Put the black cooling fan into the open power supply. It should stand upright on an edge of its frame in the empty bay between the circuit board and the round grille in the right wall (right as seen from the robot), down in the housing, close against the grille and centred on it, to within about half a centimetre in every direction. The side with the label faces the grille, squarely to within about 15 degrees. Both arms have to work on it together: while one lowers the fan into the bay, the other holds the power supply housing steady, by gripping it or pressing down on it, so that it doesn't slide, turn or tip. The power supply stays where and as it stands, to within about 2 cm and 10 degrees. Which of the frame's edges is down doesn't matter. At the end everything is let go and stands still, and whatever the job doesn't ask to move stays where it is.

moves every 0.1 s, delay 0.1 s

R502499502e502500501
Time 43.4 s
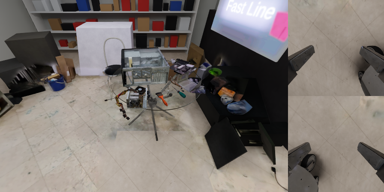C540 R604750252497598517600503500084e612636167 L384751226499599511600501498084e381625152

R509496511502499500500e510501504 L496500499
R517492521504498500500e521502507 L496500498
R525488530505497500500e531502511 L497500499
R533483537507496500500e540500514
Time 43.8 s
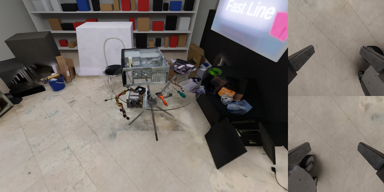C541 R609747257497598520600503503084e619636169 L384751226499599511600501498084e381625152

R537477544508495500500e548498517
R540471549509494500500e556494522
R542464552509492500500e562490525
R542457554509491500500e566484529
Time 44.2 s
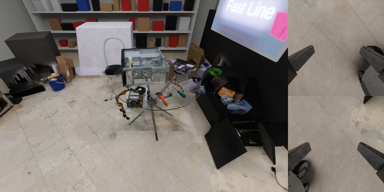C541 R624736276494595531599503512084e640633177 L384751226499599511600501498084e381625152

R540451555509490500500e569477533
R537446553508488500500e570470536
R534441551507487500500e570461539
R530437547506487500500e568453541
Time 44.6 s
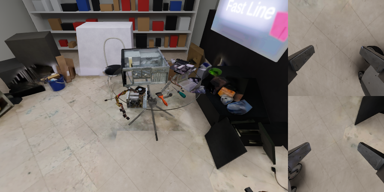C541 R638714297487591540596501529084e668621190 L384751226499599511600501498084e381625152

R526434542505487500500e564444542
R521432536503486500500e559436543
R518431531502486499500e552429544
R515431525501487498500e544424542
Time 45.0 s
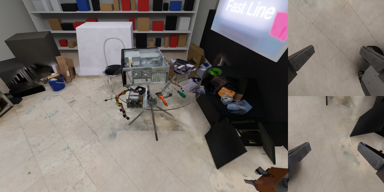C541 R647687311478589541588500548084e692596207 L384751226499599511600501498084e381625152

R512432519499488498500e536419541
R509434515498489497500e527416539
R507436510497490497500e518415536
R505438507496492497500e510416532
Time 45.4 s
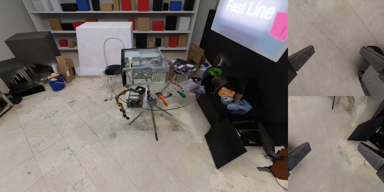C541 R649661316474591534578499562084e704563222 L384751226499599511600501498084e381625152

R504442504496493496500e502418529
R504443504497495496500e495420524
R502450500495496496500e489426521
R501454500496497496500e485433518
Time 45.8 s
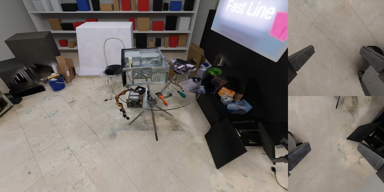C541 R650639316476594525573500569084e704532233 L384751226499599511600501498084e381625152

R500459499497498496500e483440514
R499463500497499497500e482448510
R499469500497500497500e483457508
R499475500e485465506
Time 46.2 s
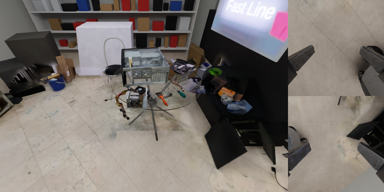C541 R650625315480596519571500571084e698511238 L384751226499599511600501498084e381625152

R499481501499500499500e488475503
R499488502e493486502
R500494503e497494501
R500496503
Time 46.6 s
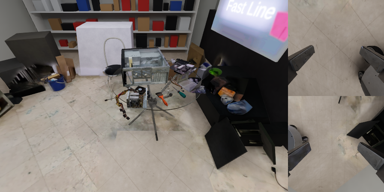C541 R649621314481597517571501571084e694503239 L384751226499599511600501498084e381625152

R499497503
R499497503
R500497503
R500498502
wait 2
B505501500
B509503500
B514505500
B517506500
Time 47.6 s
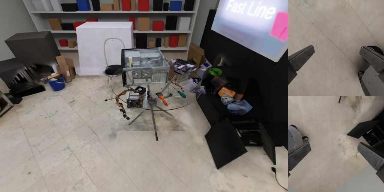C541 R649621313481597517571501571084e694503239 L384751226499599511600501498084e381625152

B518506500
B519506500
B519506500
B519507500
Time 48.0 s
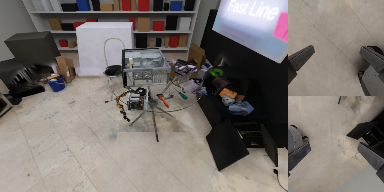C541 R649621314481597517571501571084e694503239 L384751226499599511600501498084e381625152

B518507500
B518507500
B518507500
B518507500
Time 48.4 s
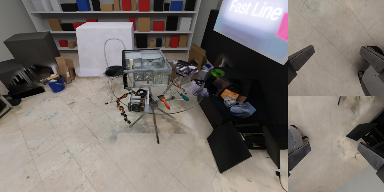C541 R649621314481597517571501571084e694503239 L384751226499599511600501498084e381625152

B518506500
B518506500
B518506500
B519507500
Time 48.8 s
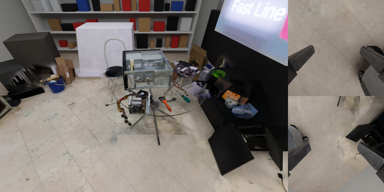C541 R649621314481597517571501571084e694503239 L384751226499599511600501498084e381625152

B519507500
B519507500
B519507500
B518506500
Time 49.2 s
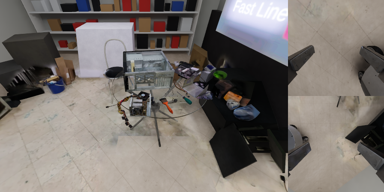C541 R649621314481597517571501571084e694503239 L384751226499599511600501498084e381625152

B518506500
B518506500
B518507500
B518507500
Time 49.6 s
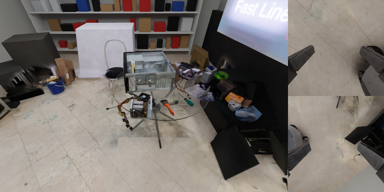C541 R649621314481597517571501571084e694503239 L384751226499599511600501498084e381625152

B518507500
B518507500
B519507500
B519506500
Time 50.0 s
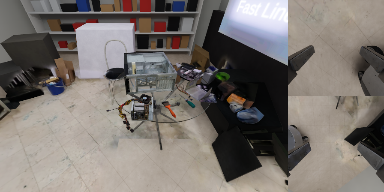C541 R649621314481597517571501571084e694503239 L384751226499599511600501498084e381625152

B519506500
B518506500
B518507500
B518507500
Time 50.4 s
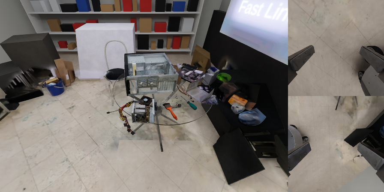C541 R649621314481597517571501571084e694503239 L384751226499599511600501498084e381625152

B518507500
B518507500
B518506500
B518506500
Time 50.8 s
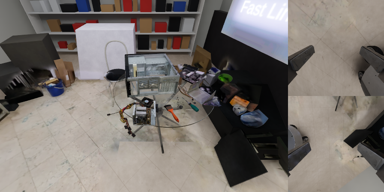C541 R649621314481597517571501571084e694503239 L384751226499599511600501498084e381625152

B519506500
B519507500
B519507500
B519507500
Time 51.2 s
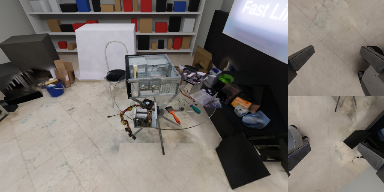C541 R649621314481597517571501571084e694503239 L384751226499599511600501498084e381625152

B518507500
B518506500
B518506500
B518506500
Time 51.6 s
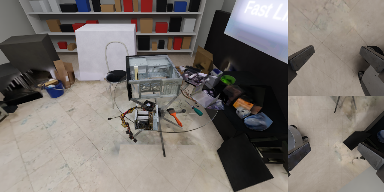C541 R649621314481597517571501571084e694503239 L384751226499599511600501498084e381625152

B518507500
B518507500
B518507500
B519507500
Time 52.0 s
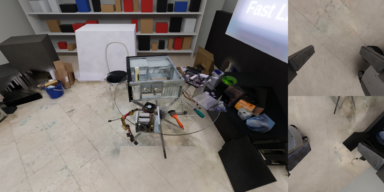C541 R649621314481597517571501571084e694503239 L384751226499599511600501498084e381625152

B519506500
B519506500
B518506500
B518507500
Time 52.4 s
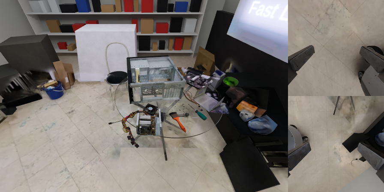C541 R649621314481597517571501571084e694503239 L384751226499599511600501498084e381625152

B518507500
B518507500
B519507500
B519507500
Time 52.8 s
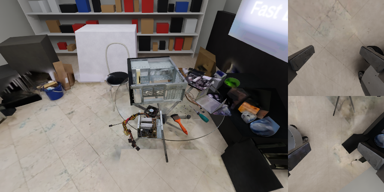C541 R649621314481597517571501571084e694503239 L384751226499599511600501498084e381625152

B519507500
B518506500
B518506500
B518506500
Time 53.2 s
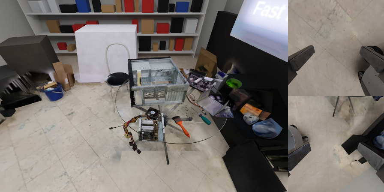C541 R649621314481597517571501571084e694503239 L384751226499599511600501498084e381625152

B518507500
B518507500
B518507500
B518507500
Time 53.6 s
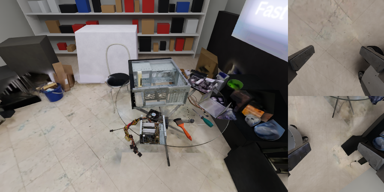C541 R649621314481597517571501571084e694503239 L384751226499599511600501498084e381625152

B519506500
B519506500
B519506500
B518507500
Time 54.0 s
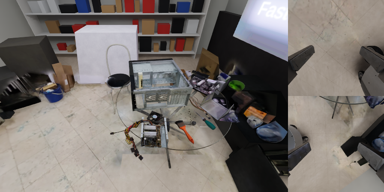C541 R649621314481597517571501571084e694503239 L384751226499599511600501498084e381625152

B518507500
B518507500
B518507500
B519506500
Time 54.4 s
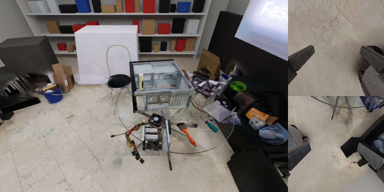C541 R649621314481597517571501571084e694503239 L384751226499599511600501498084e381625152

B519506500
B518506500
B518507500
B518507500
